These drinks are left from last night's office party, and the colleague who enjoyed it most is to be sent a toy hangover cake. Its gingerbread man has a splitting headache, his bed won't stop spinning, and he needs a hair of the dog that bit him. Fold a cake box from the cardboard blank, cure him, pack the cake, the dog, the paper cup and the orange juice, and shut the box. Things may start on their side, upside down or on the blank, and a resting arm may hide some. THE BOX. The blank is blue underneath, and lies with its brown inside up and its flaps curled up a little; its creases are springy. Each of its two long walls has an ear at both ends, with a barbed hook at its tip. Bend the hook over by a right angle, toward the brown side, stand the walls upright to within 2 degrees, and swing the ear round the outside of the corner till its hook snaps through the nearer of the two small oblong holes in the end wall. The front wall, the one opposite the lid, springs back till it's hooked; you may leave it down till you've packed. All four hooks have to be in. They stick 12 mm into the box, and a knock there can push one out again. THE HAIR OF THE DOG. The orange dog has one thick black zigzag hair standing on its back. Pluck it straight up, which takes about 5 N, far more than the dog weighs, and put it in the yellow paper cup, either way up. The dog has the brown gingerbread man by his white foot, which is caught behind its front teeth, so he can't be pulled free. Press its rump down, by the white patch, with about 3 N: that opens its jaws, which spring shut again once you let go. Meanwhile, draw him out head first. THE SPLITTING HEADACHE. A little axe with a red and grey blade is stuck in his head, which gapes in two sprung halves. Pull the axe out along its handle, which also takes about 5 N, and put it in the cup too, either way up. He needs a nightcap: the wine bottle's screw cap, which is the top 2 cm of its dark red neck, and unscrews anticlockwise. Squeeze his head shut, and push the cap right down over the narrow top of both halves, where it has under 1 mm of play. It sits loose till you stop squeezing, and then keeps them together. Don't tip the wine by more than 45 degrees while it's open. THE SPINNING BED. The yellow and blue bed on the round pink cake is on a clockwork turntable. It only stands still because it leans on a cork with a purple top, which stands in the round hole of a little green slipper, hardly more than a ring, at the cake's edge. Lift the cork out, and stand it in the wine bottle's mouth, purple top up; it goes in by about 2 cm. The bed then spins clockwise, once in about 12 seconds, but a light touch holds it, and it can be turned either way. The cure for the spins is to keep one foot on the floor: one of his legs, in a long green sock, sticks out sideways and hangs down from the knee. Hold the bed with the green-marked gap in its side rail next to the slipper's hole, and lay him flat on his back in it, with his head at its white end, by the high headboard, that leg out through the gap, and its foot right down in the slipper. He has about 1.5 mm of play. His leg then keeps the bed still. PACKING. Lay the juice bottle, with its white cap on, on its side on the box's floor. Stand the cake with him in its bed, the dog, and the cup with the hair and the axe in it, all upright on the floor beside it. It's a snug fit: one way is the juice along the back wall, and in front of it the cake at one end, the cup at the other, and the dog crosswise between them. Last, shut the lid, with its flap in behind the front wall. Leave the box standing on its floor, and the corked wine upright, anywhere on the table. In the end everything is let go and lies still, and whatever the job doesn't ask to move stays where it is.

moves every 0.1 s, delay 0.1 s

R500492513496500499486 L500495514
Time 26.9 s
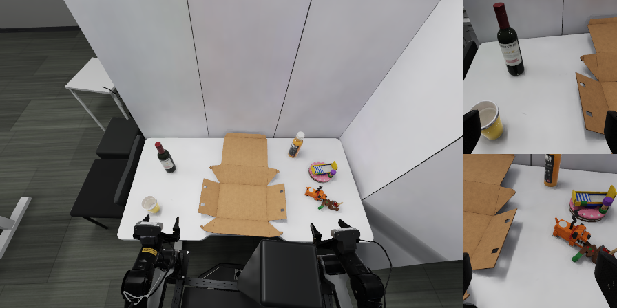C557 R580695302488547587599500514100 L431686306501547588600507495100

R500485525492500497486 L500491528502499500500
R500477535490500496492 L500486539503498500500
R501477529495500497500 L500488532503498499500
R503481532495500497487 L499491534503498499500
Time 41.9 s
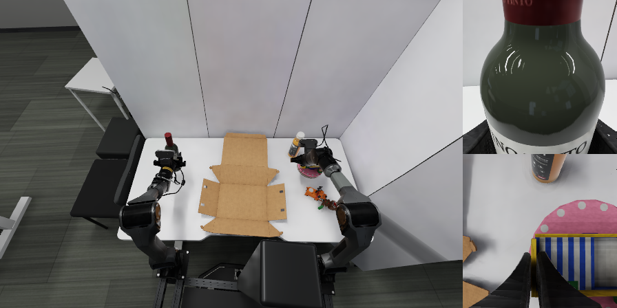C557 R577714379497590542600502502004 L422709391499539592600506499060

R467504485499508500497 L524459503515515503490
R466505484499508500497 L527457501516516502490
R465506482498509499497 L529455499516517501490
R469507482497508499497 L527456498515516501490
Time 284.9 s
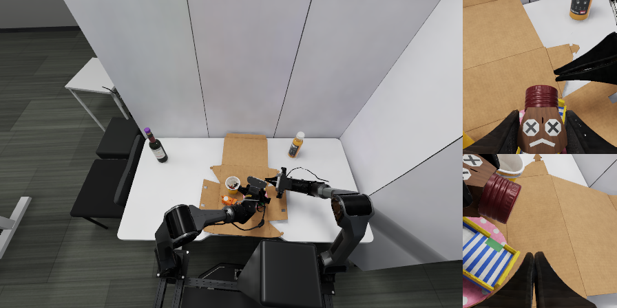C557 R535727363420545540519456588000 L523719350532562571591501458035

hold
hold
hold
hold
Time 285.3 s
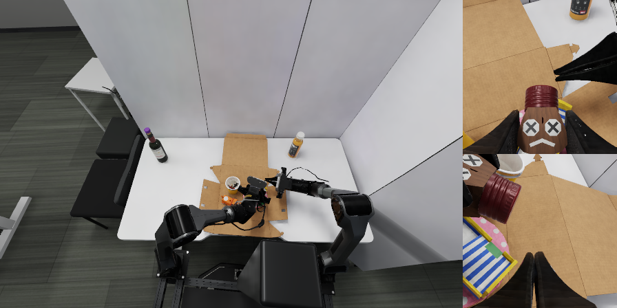C557 R535727363420545540519456588000 L523719350532562571591501458035

hold
hold
hold
hold
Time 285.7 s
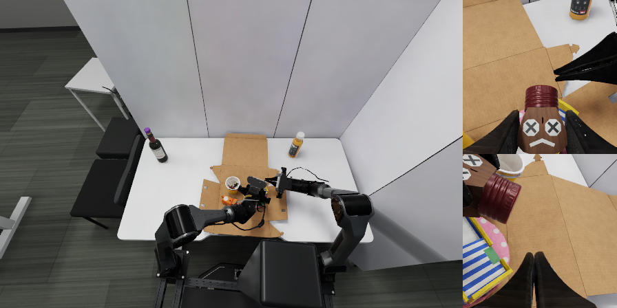C557 R535727363420545540519456588000 L523719350533562571591501458035

hold
hold
hold
hold
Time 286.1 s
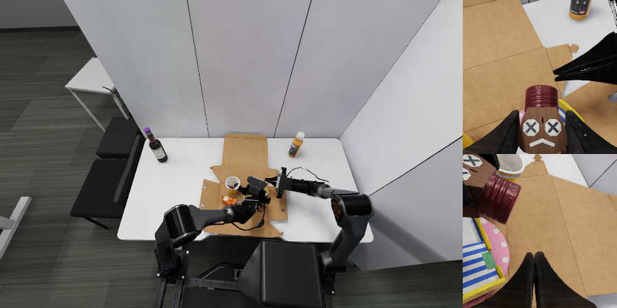C557 R535727363420545540519456588000 L523719350533562571591501458035

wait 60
R500505499
R499509498
R499511497
R499507498
R498506498500501501500
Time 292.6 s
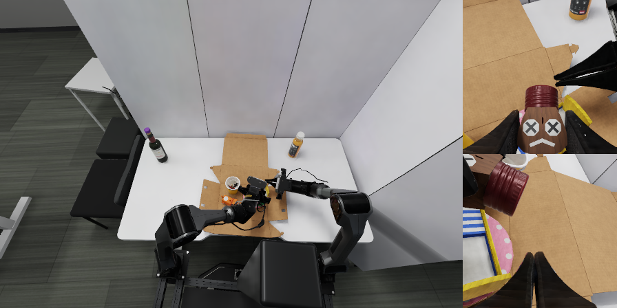C557 R535730362420546540519456588000 L523719350533562571591501458035

R498506498
R497507497
R497508497
R497506497
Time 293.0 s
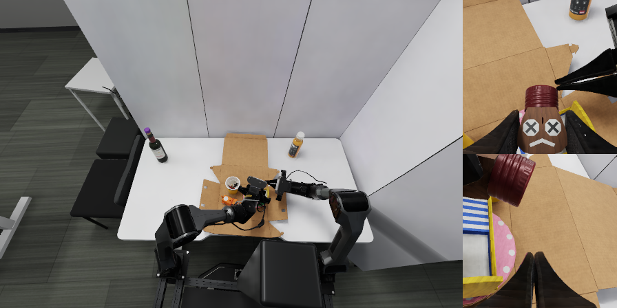C557 R535732362421545541520457588000 L523719350533562571591501458035

R497503498
R497501498
R497500498
R497500498
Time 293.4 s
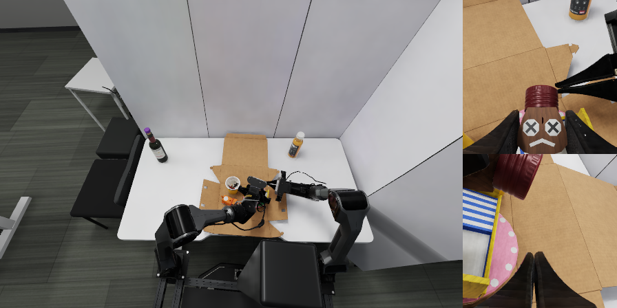C557 R535733362421545541520456588000 L523719350533562571591501458035

R497499498
R497499498
R498500499
R498500499
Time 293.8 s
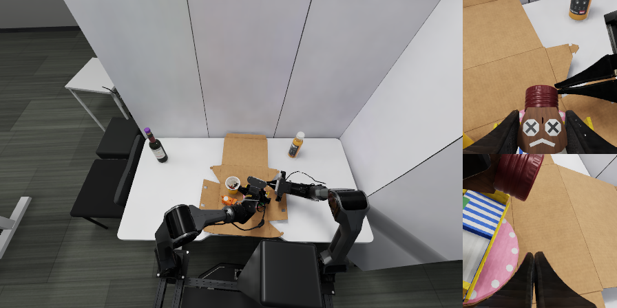C557 R535734361421545541520456588000 L523719350533562571591501458035

R498500499
R498499499
R498499499
R498499499
